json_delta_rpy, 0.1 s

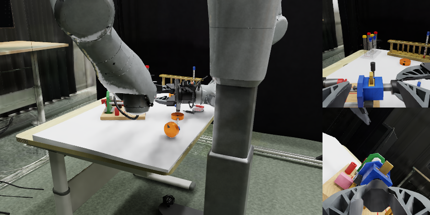R 330 -201 79, 89 45 0, 35 -71 61, 28. L 342 -106 142, 45 -88 -16, -89 -45 -2, 54. Camera -139 736 389, 41 -85 -32, -90 -43 0

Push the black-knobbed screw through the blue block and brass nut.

{"right": {"position": {"x": -0.8, "y": 0.7, "z": 0.1}, "grip": 0.53}, "left": {"grip": 0.70}}
